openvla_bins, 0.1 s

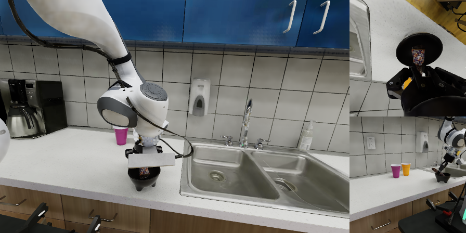R -129 186 561, -23 73 64, -93 2 -36, 24. Camera 390, 7 -97 -23

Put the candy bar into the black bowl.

128 128 128 128 128 128 1
